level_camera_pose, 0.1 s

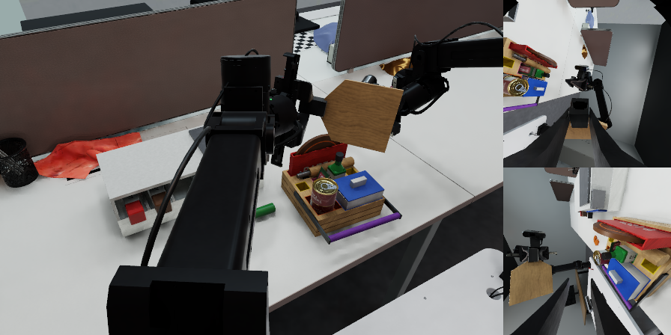R 254 437 655, -85 29 -44, 24 96 16, 31. L 94 314 526, 57 28 77, 12 -96 27, 26. Camera 631, 0 65 76, 100 0 0
R563609414415529456524596516031 L523578381557528577512404527026

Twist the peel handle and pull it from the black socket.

R567615417419537455506582557032 L519580382541539582549414517000
